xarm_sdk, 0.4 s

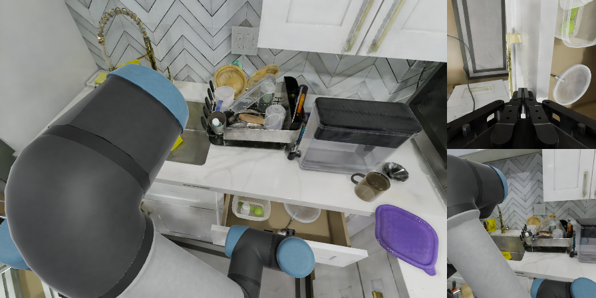R 507 -395 -67, 35 6 -93, 74 59 32, 1. Camera 227 -385 678, 42 47 -77, 75 -66 0
arm.set_servo_cartesian([506.9, -395.1, -66.5, 161.3, 9.6, 125.4])
arm.set_gripper_position(11)

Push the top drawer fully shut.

arm.set_servo_cartesian([528.0, -377.0, -70.5, 156.1, 8.2, 125.1])
arm.set_gripper_position(3)
